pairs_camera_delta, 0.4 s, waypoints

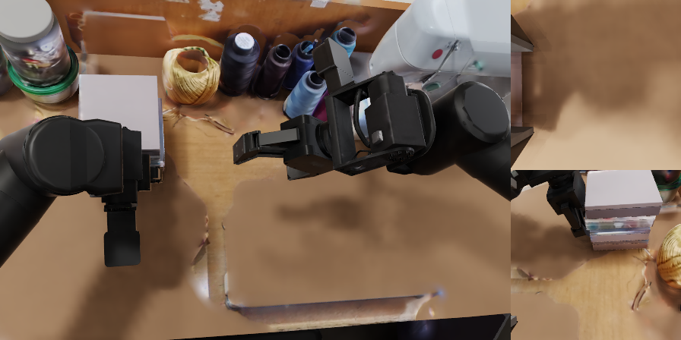R 1 -5 617, -73 27 63, 68 20 70, 106. L -219 12 727, -24 6 97, -97 3 -24, 74. Camera 735, 21 -34 -92

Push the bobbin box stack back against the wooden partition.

R: grip=+1 | L: position x=+0 y=-35 z=+10 rotation rx=+1.3 ry=-0.9 rz=-3.7 grip=-1
